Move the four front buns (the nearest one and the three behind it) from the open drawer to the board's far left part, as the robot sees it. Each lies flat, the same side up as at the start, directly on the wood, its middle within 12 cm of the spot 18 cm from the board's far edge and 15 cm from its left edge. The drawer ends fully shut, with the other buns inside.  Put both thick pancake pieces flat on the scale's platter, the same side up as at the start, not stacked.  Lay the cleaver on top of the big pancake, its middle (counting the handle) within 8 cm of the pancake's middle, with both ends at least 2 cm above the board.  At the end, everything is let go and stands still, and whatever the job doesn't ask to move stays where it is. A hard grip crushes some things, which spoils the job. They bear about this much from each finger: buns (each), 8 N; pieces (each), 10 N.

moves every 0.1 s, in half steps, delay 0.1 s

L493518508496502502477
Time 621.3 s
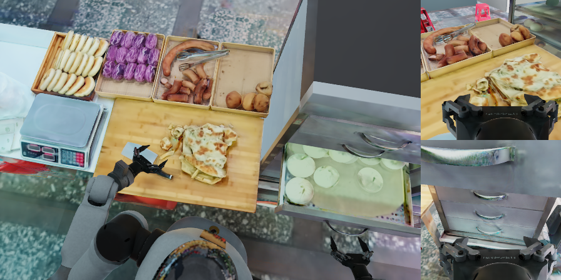C570 R627772249503556583600497499102e552743139 L448772332552554566578501438102e384725198

L488536515492504506478
L479554525489506510484e443488564
L476562528488508511500e436480577
L475564525487508509500
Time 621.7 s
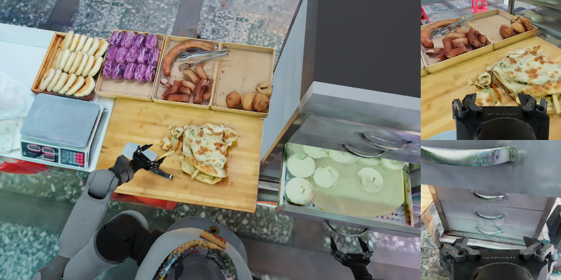C570 R627772249503556583600497499102e552743139 L446779336552559562576501435080e378725206

L476560524487506509500
L480554522489506508500e459480567
L483546520490506507500e459472564
L482540514492504506500
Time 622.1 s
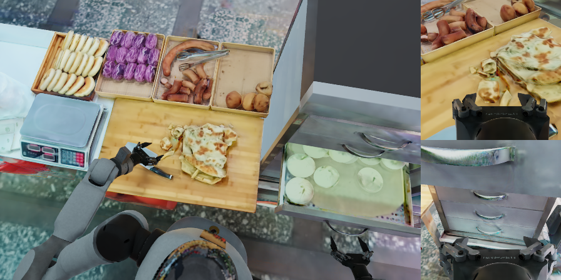C570 R627772249503556583600497499102e552743139 L442790341551567554572501431080e369722220

L487526509496502505500
L497518511e480478535
L504516512496502502500e477474542
L504518507
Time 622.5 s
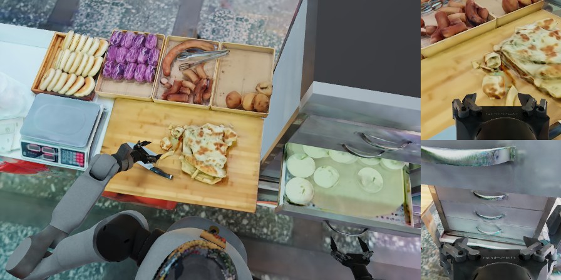C570 R627772249503556583600497499102e552743139 L440795343550570551571500430080e365719227

L502516508
L502512508e485478531
L503510510498500501500e480470535
L501512506
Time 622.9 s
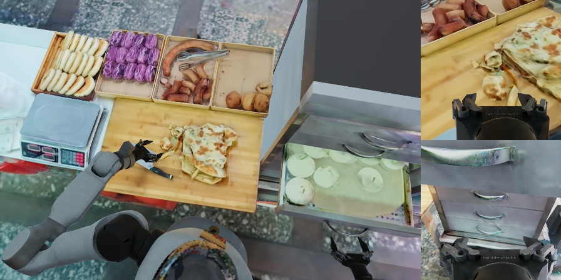C570 R627772249503556583600497499102e552743139 L441797345550570550571500429080e362716233

L503512505
L502508504e489478526
Le489476522
L499504498
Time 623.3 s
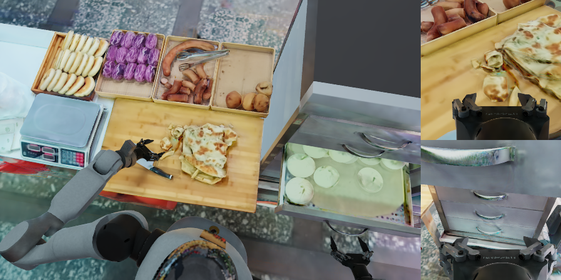C570 R627772249503556583600497499102e552743139 L442798346550571550571500429080e360713237

hold
hold
hold
hold
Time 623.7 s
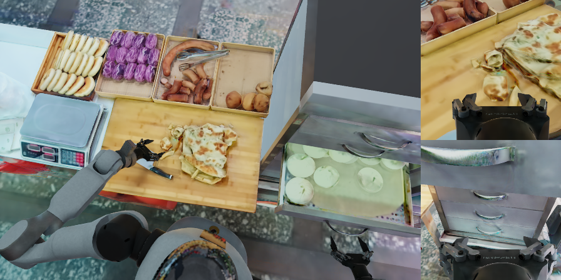C570 R627772249503556583600497499102e552743139 L442799346550571550571500429080e360712239

L510508511
L522514525498500501500
L517508520e492490545
L512512514e492482540
L510522511501498502500
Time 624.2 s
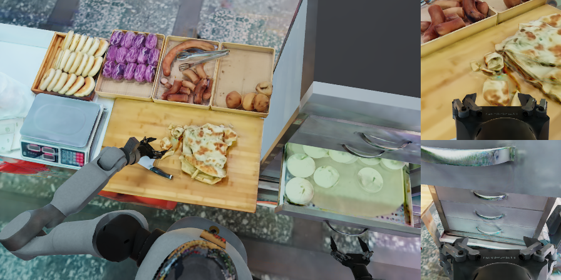C570 R627772249503556583600497499102e552743139 L445800349550572549571499429080e359712244

L511522512
L510516511e497488533
L508512511e494480535
L504512507
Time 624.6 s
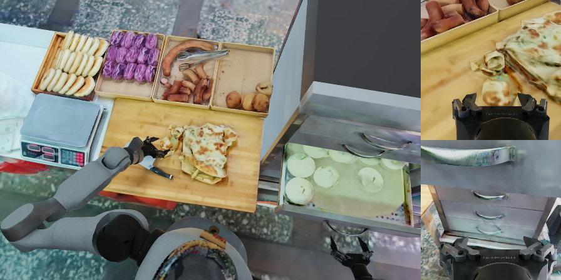C570 R627772249503556583600497499102e552743139 L447805351549572550571500430080e359711251

L506510506
L506508508
L506508508e499490523
L504506507e497486524
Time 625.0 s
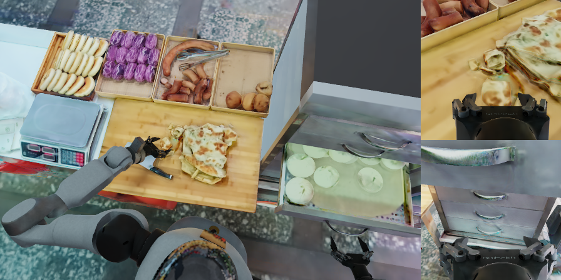C570 R627772249503556583600497499102e552743139 L448807352549572550571500430080e359710254

L500502504500500500475
L500502500500500500475
L501500502500500500482
L501500502500500500495
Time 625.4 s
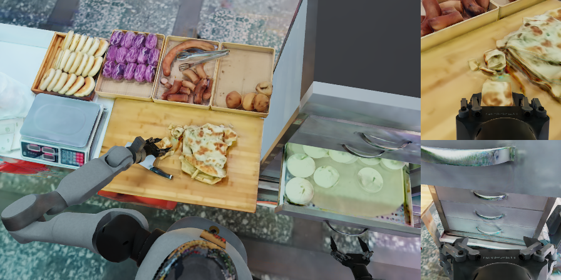C570 R627772249503556583600497499102e552743139 L448808353549572550571500430059e359708257

hold
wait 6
L500480500
L500462500
L503442501
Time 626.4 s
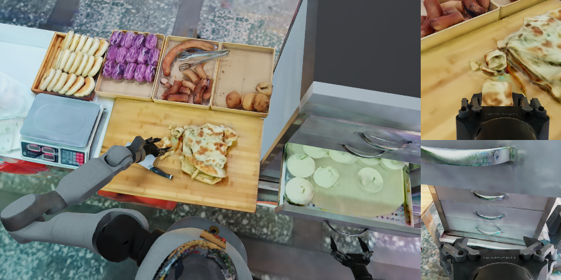C570 R627772249503556583600497499102e552743139 L448806353548572550572500430058e358707256

L502436499
L488422504e491466478
L479412507e490460476
L486444507
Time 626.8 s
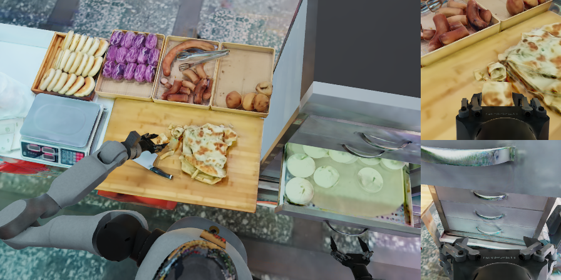C570 R627772249503556583600497499102e552743139 L446792354548572549572500430058e357704252

L498480501
L502500495
hold
hold
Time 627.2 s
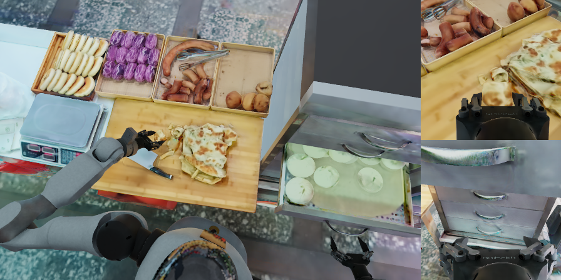C570 R627772249503556583600497499102e552743139 L445787354548572550571500430058e356701250

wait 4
L479498507500496500500
L457494513500490500500
L436492520500486500500
L431490523500486500500e494472485
L427490525501484502500e493464490
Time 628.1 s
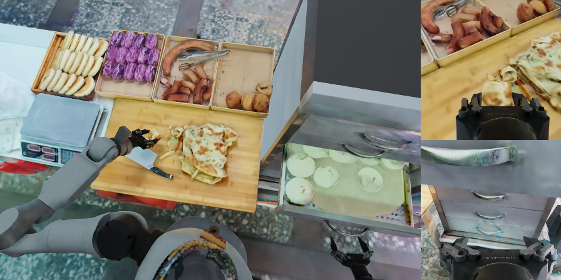C570 R627772249503556583600497499102e552743139 L436786357546572552576499435058e356701246

L428490527501486502500
L427490525501486502500
L425490526501484502500
L426490523500484500500e496474493
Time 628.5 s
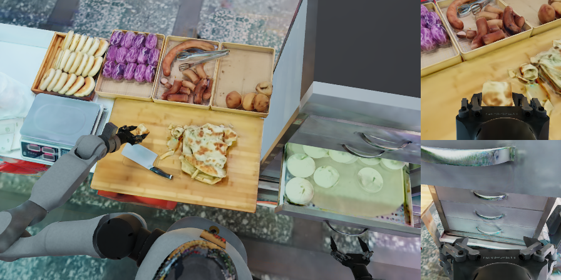C570 R627772249503556583600497499102e552743139 L422784362540572557582500443058e356697243

L426490523500484500500e495466498
L425492526501486502500
L428490527501486502500
L425488526500484500500
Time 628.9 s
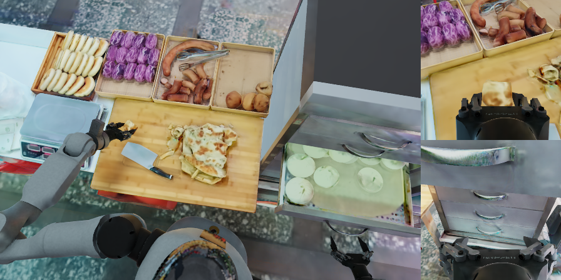C570 R627772249503556583600497499102e552743139 L409782366534572561588500452058e355693242

L426488523500484500500e498478501
L426488523503484501500e497474504
L425490526501486502500
L429490524500486500500
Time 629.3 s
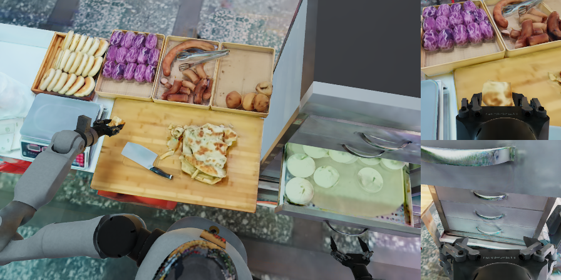C570 R627772249503556583600497499102e552743139 L394779371527572564592500461058e355690242

L427490525501484502500
L427490525501484502500
L427488525500486500500e498488510
L425488526500486500500e499486514
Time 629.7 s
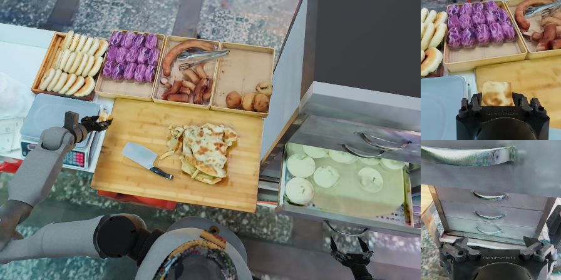C570 R627772249503556583600497499102e552743139 L381778375520572566596500471058e355690242

L425488524501484502500
L426490523501484502500
L427488525501486502500
L426488528500486500500
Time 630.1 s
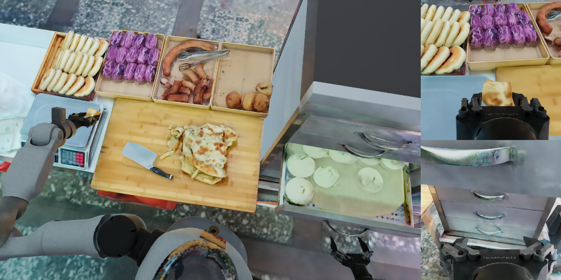C570 R627772249503556583600497499102e552743139 L366775380513572568598500481058e355689245

L427488525500484500500
L428498522500484500500
L434508521501488502500e501490527
L456510514501492502500e501488522
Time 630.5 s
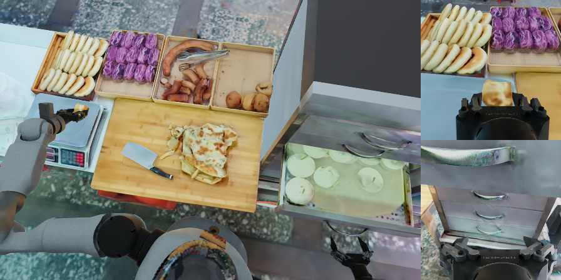C570 R627772249503556583600497499102e552743139 L353774385507572569600500491058e355689248

L476524506
L488534502
L489534501
L491526505
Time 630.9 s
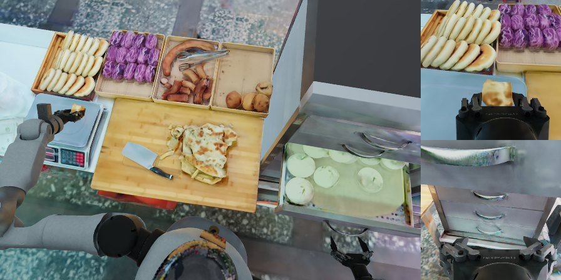C570 R627772249503556583600497499102e552743139 L349778386504572569600500493058e355688251

L496520505
L496516502
L496512502
L497512504
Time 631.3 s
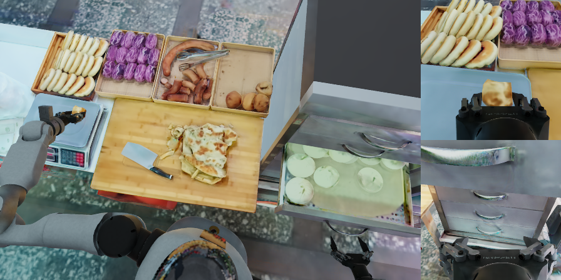C570 R627772249503556583600497499102e552743139 L347783386504572569600500494058e355689254

L498512505
L497512504500498500500
L497508504
L497504504
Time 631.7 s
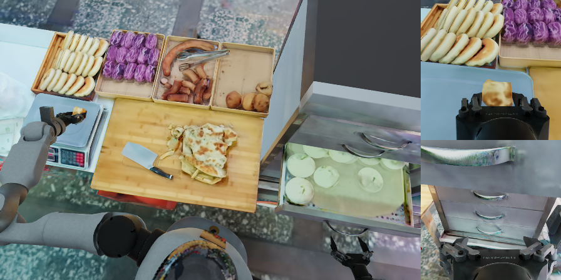C570 R627772249503556583600497499102e552743139 L347786386504572569600500494058e355689255

L498500505
hold
hold
hold
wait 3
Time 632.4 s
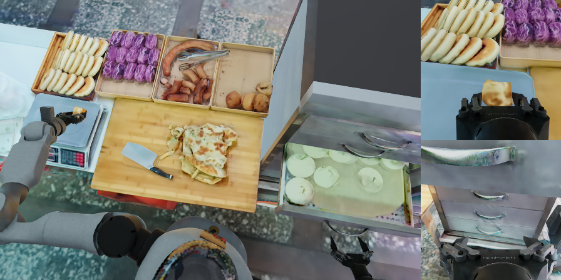C570 R627772249503556583600497499102e552743139 L347786386504572569600500494058e355689255

L500500500500500500522
L500500500500500500522
L500500500500500500516
hold
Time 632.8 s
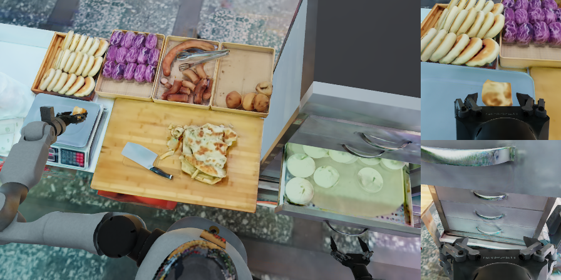C570 R627772249503556583600497499102e552743139 L347786387504572569600500494077e355689255

hold
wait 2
L500478496
L500456491
L520444487502510499500
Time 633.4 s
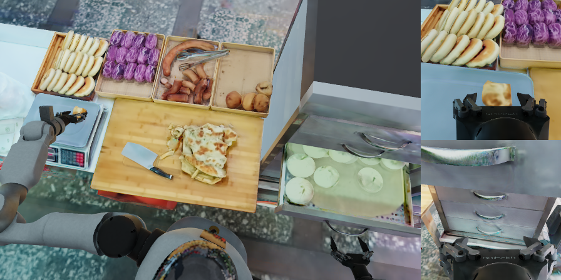C570 R627772249503556583600497499102e552743139 L346783386503572569600500495078e355689254

L543444487500520500500
L559472487500526500500
L570498492500530500500
L570518488498532501500
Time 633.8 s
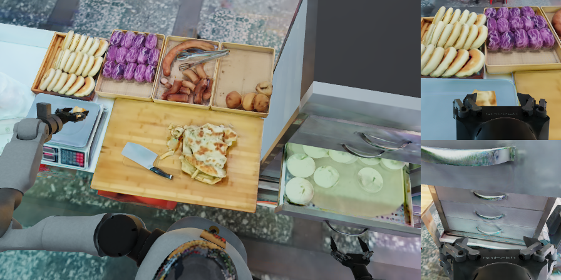C570 R627772249503556583600497499102e552743139 L355775384514571569598500480078e355687250

L572518491500534500500e500512513
L571520489500536500500e501518515
L569516493499534498500
L569516493498534501500
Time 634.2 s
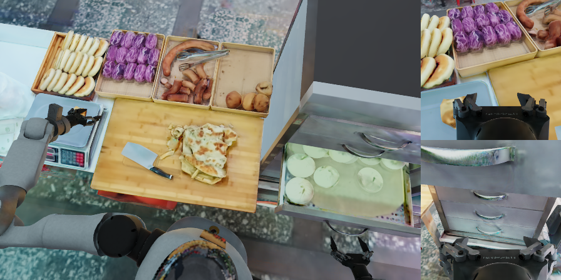C570 R627772249503556583600497499102e552743139 L370778382530571563590500456078e355688253

L566518492498536501500
L566520488498536501500e504510534
L562520490498536501500e504512534
L566516492500536500500
